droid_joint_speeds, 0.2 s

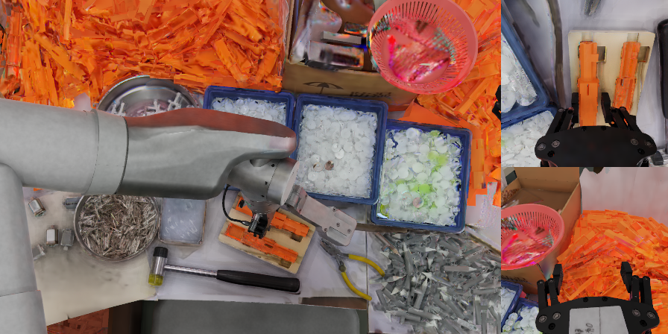R joints -5 14 31 -126 3 50 44, 462 -339 243, 93 22 -28, 24 -97 2, 70. L joints -95 14 118 -103 -50 51 -35, 308 -2 38, -3 -8 -100, -95 33 0, 27. Camera 118 14 1062, 25 2 -97, 7 -100 0

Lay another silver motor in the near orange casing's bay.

[0.00, 0.00, 0.00, 0.00, 0.00, 0.00, 0.00, 0.00, -0.13, 0.10, -0.03, -0.12, -0.02, 0.02, -0.07, 0.63]
